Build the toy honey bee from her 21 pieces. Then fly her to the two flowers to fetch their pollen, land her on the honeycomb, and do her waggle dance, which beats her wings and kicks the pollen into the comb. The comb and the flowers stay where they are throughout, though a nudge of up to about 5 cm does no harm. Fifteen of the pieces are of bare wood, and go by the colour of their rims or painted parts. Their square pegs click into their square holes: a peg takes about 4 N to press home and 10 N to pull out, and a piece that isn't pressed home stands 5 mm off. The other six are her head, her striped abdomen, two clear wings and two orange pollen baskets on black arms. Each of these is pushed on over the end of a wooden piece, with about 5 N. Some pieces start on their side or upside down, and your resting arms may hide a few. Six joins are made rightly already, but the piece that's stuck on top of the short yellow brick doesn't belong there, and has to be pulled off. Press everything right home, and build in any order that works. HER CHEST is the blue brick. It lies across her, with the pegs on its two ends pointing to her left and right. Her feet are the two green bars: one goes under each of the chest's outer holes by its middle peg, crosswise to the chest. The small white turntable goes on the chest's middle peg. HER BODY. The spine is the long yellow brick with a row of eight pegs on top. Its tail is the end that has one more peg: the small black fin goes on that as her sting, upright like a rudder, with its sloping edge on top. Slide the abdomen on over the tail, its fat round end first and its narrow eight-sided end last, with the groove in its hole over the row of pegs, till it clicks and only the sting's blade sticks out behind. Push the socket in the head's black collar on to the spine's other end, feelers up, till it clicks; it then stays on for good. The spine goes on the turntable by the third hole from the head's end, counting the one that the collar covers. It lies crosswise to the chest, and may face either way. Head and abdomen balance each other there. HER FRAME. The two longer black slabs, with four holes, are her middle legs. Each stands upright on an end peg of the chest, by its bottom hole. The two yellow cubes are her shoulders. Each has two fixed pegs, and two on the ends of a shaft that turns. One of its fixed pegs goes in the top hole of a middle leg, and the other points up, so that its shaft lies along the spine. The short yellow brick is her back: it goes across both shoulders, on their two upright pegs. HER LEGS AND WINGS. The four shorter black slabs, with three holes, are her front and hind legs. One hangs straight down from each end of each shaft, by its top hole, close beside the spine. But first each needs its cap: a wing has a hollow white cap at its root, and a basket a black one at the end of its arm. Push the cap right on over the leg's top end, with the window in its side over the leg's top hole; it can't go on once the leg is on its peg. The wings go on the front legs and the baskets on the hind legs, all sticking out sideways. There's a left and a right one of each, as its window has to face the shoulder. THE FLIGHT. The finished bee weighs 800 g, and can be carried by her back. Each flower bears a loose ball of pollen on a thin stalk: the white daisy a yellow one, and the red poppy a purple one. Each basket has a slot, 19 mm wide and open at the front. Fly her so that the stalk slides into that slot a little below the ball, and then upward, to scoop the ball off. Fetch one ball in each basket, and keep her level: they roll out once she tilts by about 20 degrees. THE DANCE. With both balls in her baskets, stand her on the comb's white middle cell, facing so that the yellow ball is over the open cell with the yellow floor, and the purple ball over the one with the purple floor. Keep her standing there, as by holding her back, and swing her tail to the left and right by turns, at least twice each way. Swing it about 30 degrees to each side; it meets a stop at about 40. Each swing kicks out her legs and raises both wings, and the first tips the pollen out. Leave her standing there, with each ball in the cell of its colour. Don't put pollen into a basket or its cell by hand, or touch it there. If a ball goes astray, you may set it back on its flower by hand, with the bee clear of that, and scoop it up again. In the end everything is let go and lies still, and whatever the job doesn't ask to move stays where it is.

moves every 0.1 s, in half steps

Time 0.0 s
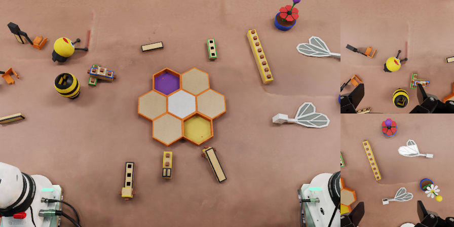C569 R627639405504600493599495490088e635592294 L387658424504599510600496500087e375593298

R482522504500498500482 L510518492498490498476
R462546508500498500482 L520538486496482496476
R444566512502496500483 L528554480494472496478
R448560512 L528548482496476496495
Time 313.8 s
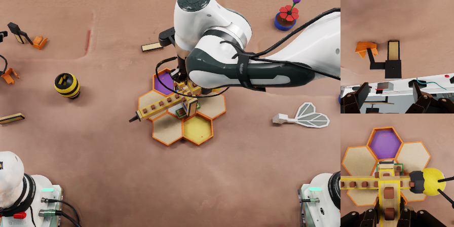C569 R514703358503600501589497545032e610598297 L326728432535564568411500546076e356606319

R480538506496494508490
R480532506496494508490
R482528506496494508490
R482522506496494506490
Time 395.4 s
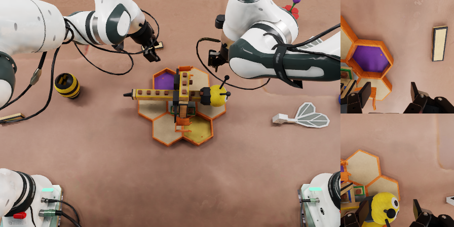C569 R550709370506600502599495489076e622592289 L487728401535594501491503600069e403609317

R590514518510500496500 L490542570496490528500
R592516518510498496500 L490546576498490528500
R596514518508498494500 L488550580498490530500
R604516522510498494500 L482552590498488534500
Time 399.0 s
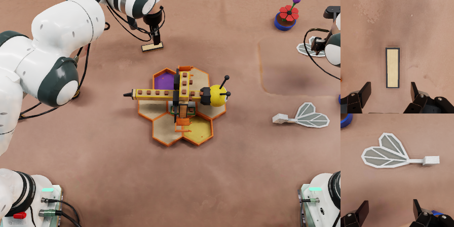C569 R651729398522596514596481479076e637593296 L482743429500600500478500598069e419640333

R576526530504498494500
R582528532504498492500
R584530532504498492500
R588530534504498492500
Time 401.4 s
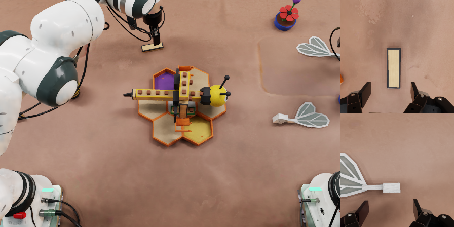C569 R682737407529594517594475478076e642599311 L482743428500600499478501598069e419640333

hold
hold
hold
hold
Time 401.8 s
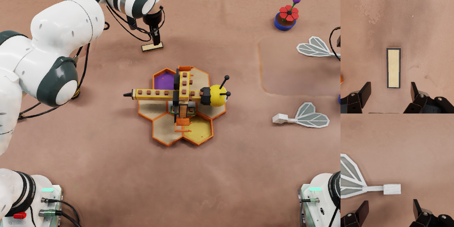C569 R682737408529594517594475478076e642599312 L482743429500600499478500598069e419640333

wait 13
R504514502500502502500 L500514502498500502500
R510530508498504506500 L498528502
R514546510498504506500 L498542502
R516560514 L500554502
R510552518 L502544504
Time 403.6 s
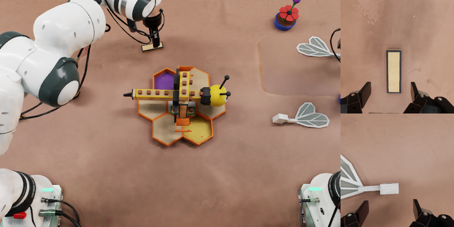C569 R684740407528595516594476475076e643601314 L481747428499600499478501598069e419641334

R508552522 L504544506
R506546524 L504538506
R506542524 L506534508
R508538522 L506530508
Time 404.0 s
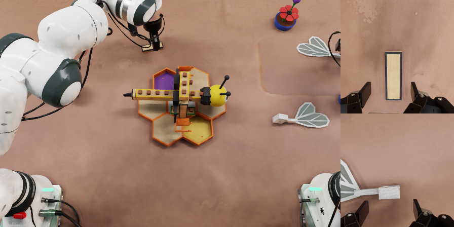C569 R685745408528595515594476475076e643604318 L481753428498600498478501598069e420644334

R508536520 L506528508
R506534518 L506526508
R506530518 L506522508
R504530518 L506522508
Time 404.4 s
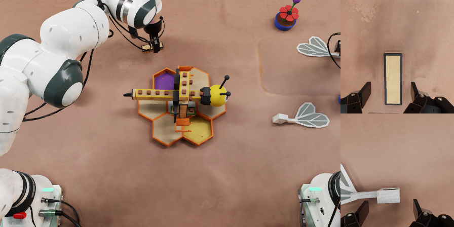C569 R686749409528595515594476475076e644605321 L481756428498600499479501598069e420645335

R504530518 L508524508
R504524516 L508520508
R502520516 L508514508
R502516514 L508510510
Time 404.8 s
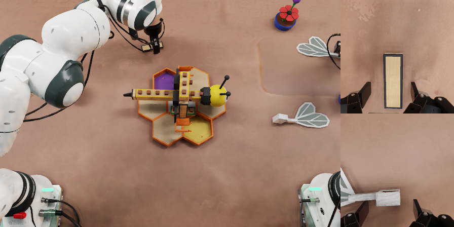C569 R686750409528595515594476475076e644607322 L481758427498600498479501598069e421646335

R500514514 L508506510
R500514514 L508506510
R500514514 L508506510
R502512512 L508504510
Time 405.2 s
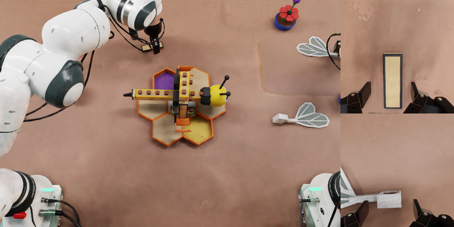C569 R686751410527595516594477476076e644607323 L481758428498600499479501598069e421647335

R502510508 L508504508
R502506504 L506504506
L504502502
hold
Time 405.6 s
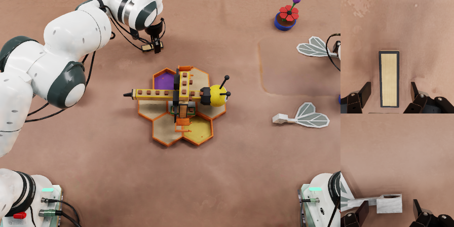C569 R686753411527595516594477476076e644608325 L482759429499600500479500598069e421648336

R498496498 L500498496
R498496498 L500496494
R498496498 L498496494
R498496498 L498496494
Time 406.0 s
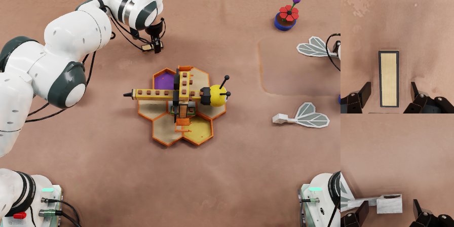C569 R686752411527595516595477476076e644608325 L482759429499600499479500598069e421649336

R500496498 L500498496
R500496498 L500498496
R500496498 L500496496
R500496498
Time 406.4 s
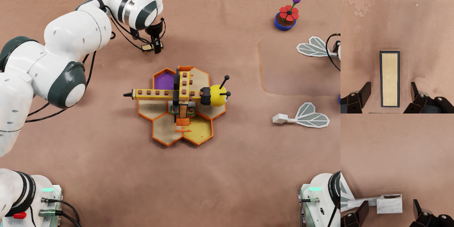C569 R686752411527595516595478476076e644608325 L482759429499600499478501598069e421649336

R500496498
R500496498
R500496498 L498498498
R500496498 L498498498
R498496498
R498496498
R498496498
R498498496
R498500496
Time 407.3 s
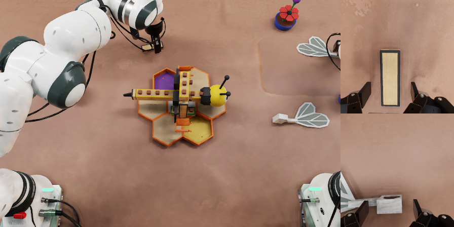C569 R687752411527595516594478476076e644608324 L482758429499600499478501598069e421649336

R498500494
R498500494
R498500494500500500460 L498500498500500502460
R498500494500500500460 L498500498500500502460
R498500494500500500460 L498500498500500500460
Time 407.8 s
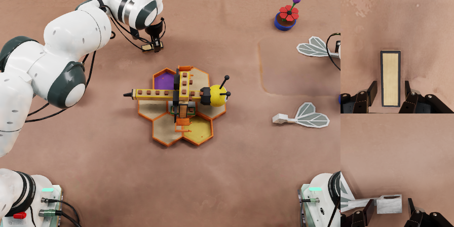C569 R686752411527595516595478476053e644608324 L482758429499600498478501598042e421649336

R498500496500500500460 L498500500500502500460
R498500496500500500460 L498500500500500500466
R500500498500500498461 L498500500500500500469
R500500500500500498461 L500500500500500500469
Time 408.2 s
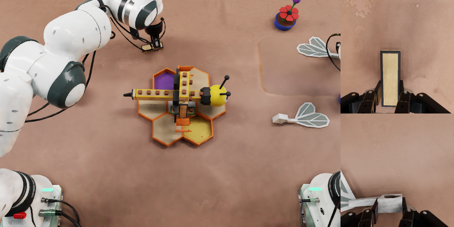C569 R686752411526595516595478476039e644608324 L482758429499600498479501598031e421649336

R500500500500500498461 L500500500500500500469
hold
hold
hold
hold
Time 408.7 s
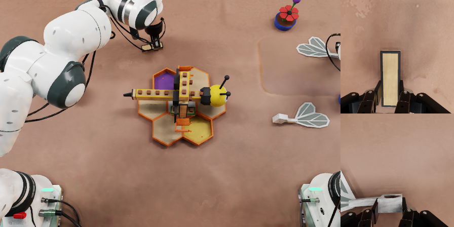C569 R686752411527595516595477477039e644608324 L482758429499600498479501598031e421649336

hold
hold
hold
hold
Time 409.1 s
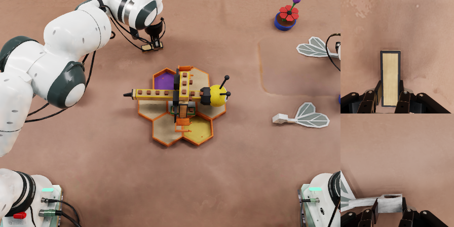C569 R686752411527595516594477476039e643608324 L482758429499600498479501598031e421648336

R500476500 L500476500
R498452500 L500450500
R472430494496502504490 L502434488502510504490
R446414486494502508490 L504426478504518508490
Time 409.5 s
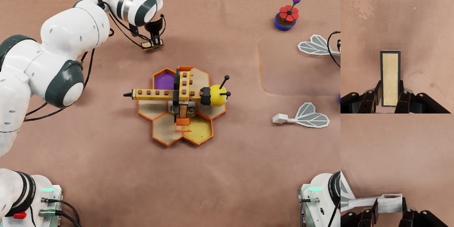C569 R686747411527595516594477476039e643606321 L482753429499600499481501598031e421645335

R420418480490502512490 L504438466506526512490
R402428476490502514490 L502452460508530514490
R396440474490504516490 L498464460510532516490
R420460480492504514490 L492478472508524514490
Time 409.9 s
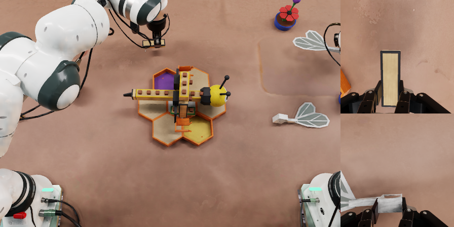C569 R676737409524596512595479476039e641600313 L484745423496600500492500600031e421638331

R422466480492504514490 L492480478510524514490
R420464482492504516490 L494480482512528514490
R408460482490506516490 L498476480514532514490
R422464486492504514490 L500478484512526512490
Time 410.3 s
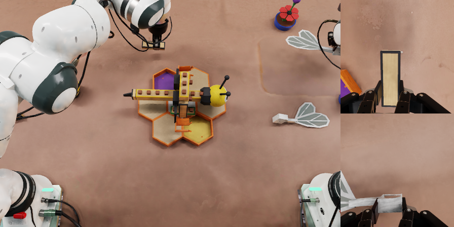C569 R666733406520598508595482475039e639597308 L484742419492600503505498600031e422634327

R416458486492504514490 L502474482512526512490
R414456486492504516490 L500472482514528514490
R404452484490506518490 L502470480514532514490
R420460490492504516490 L502476484514526512490
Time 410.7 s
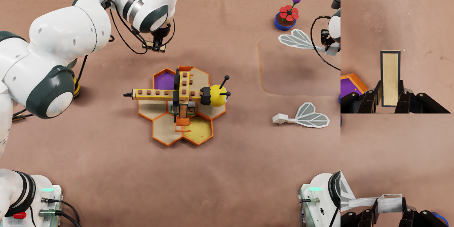C569 R654727403515599503596486475039e638595303 L485738414487599507519495598031e422629323

R416456492494504516490 L502474482514526510490
R412454492492504516490 L502472484514528512490
R402450490490504516490 L502470480514532512490
R418458496492504514490 L504474486512526510490
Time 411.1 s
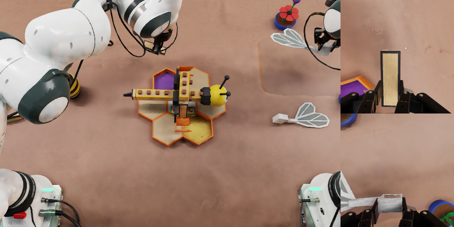C569 R644723399511599499596489474039e637593299 L486735409484598512531493595031e422624319

R414454500492504516490 L506472484514528510490
R410452498492504516490 L506470484514530512490
R400448496490504518490 L506466482514534512490
R414454500492504516490 L508472488514526510490
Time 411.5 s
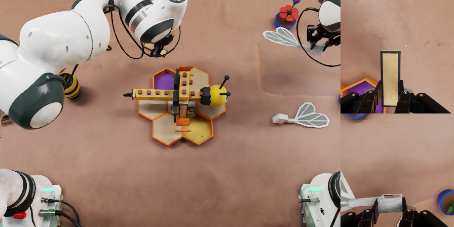C569 R634718397506600495596493472039e636592296 L487731405482597517544493590031e422620315

R410452500492504516490 L508470486514528510490
R406450498492504518490 L508468486514530510490
R396446496490504518490 L510466482514534512490
R412454500492502516490 L510470488514528508490
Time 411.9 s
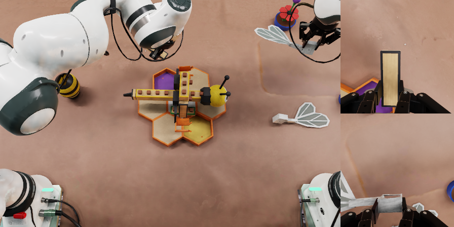C569 R624712395502600491596496471039e635592294 L487728401480596522555493583031e421616311

R408452498492502516490 L512468486514528508490
R402450496492504518490 L512466486514530508490
R392446494490504520490 L512464482514534510490
R408452498492502518490 L512468488514528508490
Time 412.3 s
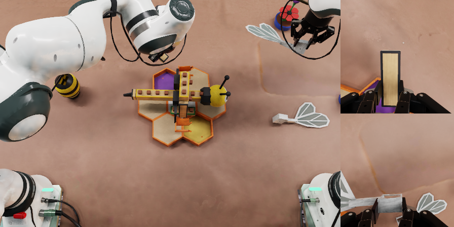C569 R613707393497599488595499469039e634592292 L488724397479594527566493575031e419613307

R406450496492502518490 L514466486514528508490
R402448496490502518490 L514466484514530508490
R392444492488504520490 L516462482514534510490
R406450496492502518490 L516468488514528508490
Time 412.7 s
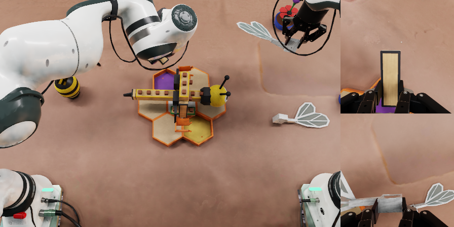C569 R603702391492598484595503467039e633592292 L489721393479592532575494566031e418610304

R402448496492502518490 L518466486514530508490
R398446494490502518490 L520464484514532508490
R388442490488502520490 L520462480514534508490
R404450496490502518490 L520466486512528506490
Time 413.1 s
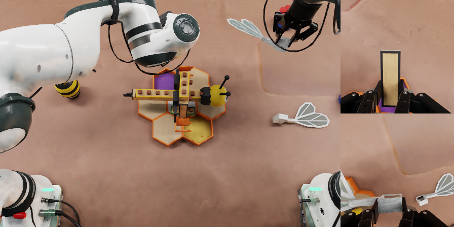C569 R594698389488598481594505466039e632591292 L489718389479590537582496557031e416607301

R402448496490500518490 L520464484512530506490
R398448496490502520490 L522462482514532506490
R388444494488502520490 L524458478514536508490
R402452498490500518490 L524464482514528506490
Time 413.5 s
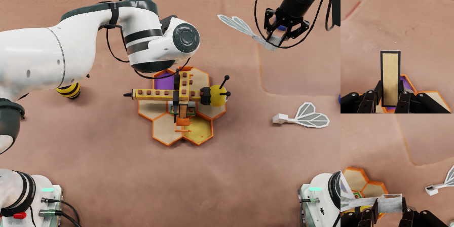C569 R584692387483596479593508464039e631591291 L490714386481589542589498546031e413604298

R398452496490500518490 L524462480512530506490
R394452496488500520490 L524460480514532506490
R384448494486502522490 L526458478514536508490
R400456500488500518490 L524464484512530504490
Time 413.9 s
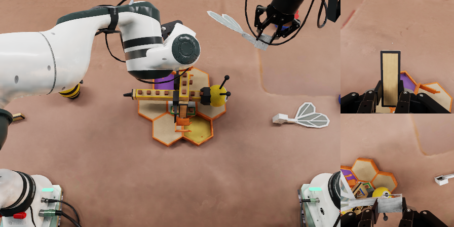C569 R573686383478594476592512462039e630592291 L491710381483586547595501532031e410601295

R396456502488500518490 L526462480512530504490
R390456502486500520490 L526458480514532506490
R380452500486500522490 L528456478514536508490
R396460504488500520490 L526460482512530504490
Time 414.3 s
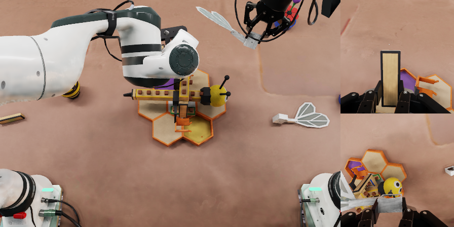C569 R562680381473592473590515460039e629592292 L492707377486585551598505520031e407599292

R394458502488500520490 L528458480512530504490
R390454500486500520490 L528456480514532504490
R380448496484500522490 L528454478514536506490
R396454500486498518490 L528460482514530504490
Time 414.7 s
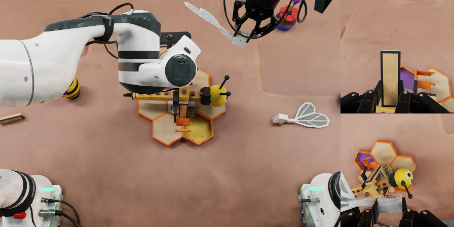C569 R552676379468590471589518458039e627592293 L493703373489583555599508507031e404597290

R394454500486498520490 L528458478514530504490
R390452500486498520490 L528456478514532506490
R380446496484500522490 L530452474514536506490
R396454500486498520490 L530458480512530504490
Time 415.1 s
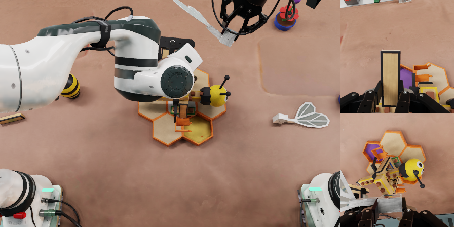C569 R541671377464587468587520456039e625593296 L494700368493581558599513495031e400595287

R394452496486498520490 L530454478512532504490
R390452494486498520490 L530452476514534506490
R384450492484500522490 L532450474514536506490
R404458496486498520490 L530456480514528502490
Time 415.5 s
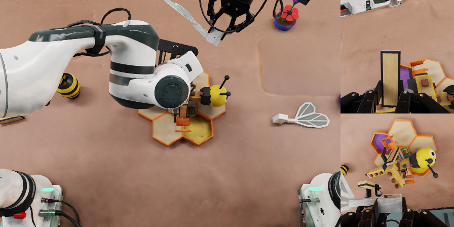C569 R531666375459584465586522454039e623594298 L496696364497579561597517482031e397594285

R410472492488496518490 L530452476514532504490
R420484490490496516490 L532452476514534504490
R420490486490498516490 L532450474514536506490
R430488492492498514490 L530456480512528502490
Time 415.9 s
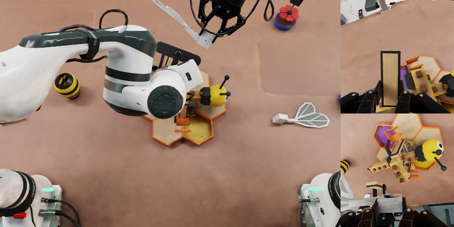C569 R525666372458583463586523454039e622595299 L497693360502578563593522470031e393593283

R434492496494498514490 L528458484512526502490
R440494498494498514490 L528460486512524500490
R442496498496500514490 L528462488512524500490
R444498498496500514490 L528462488512522500490
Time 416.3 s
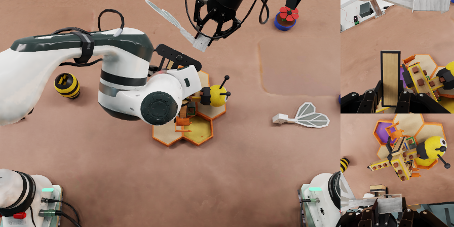C569 R522667370458583462586522454039e621595299 L497691357506577564589524462031e390592282

R446500496496500514490 L528462488512520500490
R448502494494500514490 L530462488512520500490
R448502492494500514490 L530462488510520500490
R452500496496500514490 L530464492510516498490
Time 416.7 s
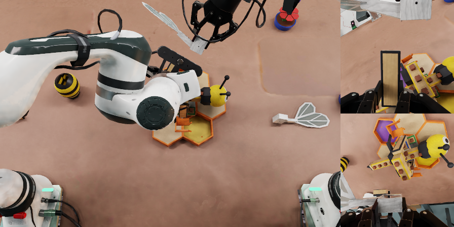C569 R520668369458582462586522454039e620595299 L498689355508576564586527457031e388591281

R454496498496500514490 L528468498510514496490
R458492500496500514490 L526470500510510496490
R460490502496500514490 L526474502508508496490
R460488504496500514490 L526474502508508496490
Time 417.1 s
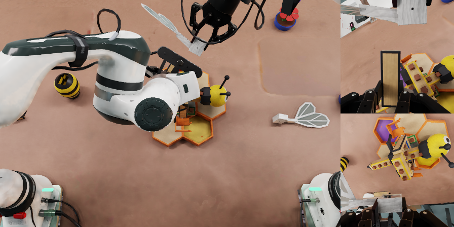C569 R519669368458582462586523454039e620596299 L498688355509576564585527455031e388591281

R460488504496500514490 L526474504508508496490
R466492504496500512490 L524476504508506496490
R478496506498498508490 L518480504506504496490
R488496508500496506490 L512488504
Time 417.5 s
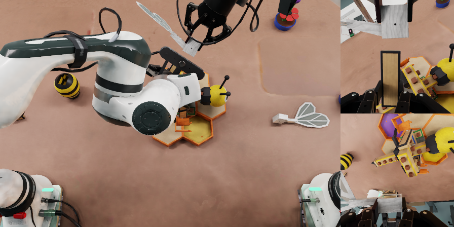C569 R515668368454580461584525452039e620596300 L500686354512574566584528453031e387591280

R496494510 L508494506
R498492508 L504500506
R500494504 L504502506
R502496498 L502504504
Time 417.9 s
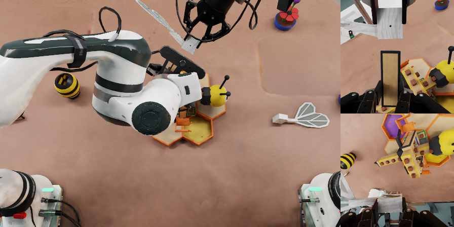C569 R514668370453579461584528453039e619596301 L501684355513573567584528453031e387591280

R502498494 L502504504
R504500494 L502504502
R504500494 L504504502
R504500496 L504506500
